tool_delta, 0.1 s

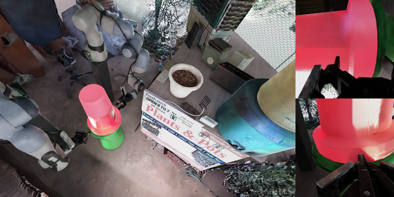R -360 1102 387, 64 22 74, 75 1 -66, 0. L -169 1084 611, -65 6 -76, 9 100 0, 84. Camera 1540, 8 83 55, 100 -10 0

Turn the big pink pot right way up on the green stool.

R522499525500504499500 L500500500500500500501
